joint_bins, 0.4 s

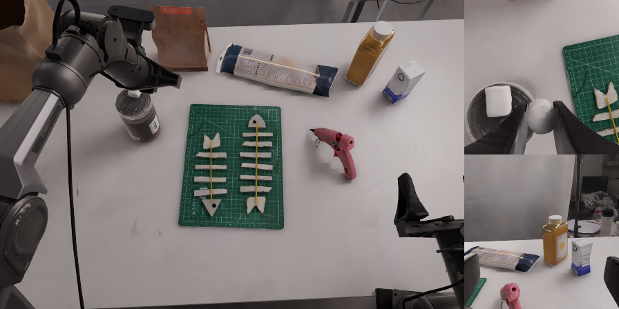R joints 16 0 -1 2 9 2, 186 -304 235, 100 1 -4, 0 -100 -8, 100. L joints -18 109 -98 -3 62 1, 441 155 179, 33 -12 -93, -32 -95 1, 18. Camera 16 23 744, 42 -3 -91, -7 -100 0

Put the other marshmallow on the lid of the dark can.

128 128 128 128 128 128 255 139 122 160 126 103 135 45
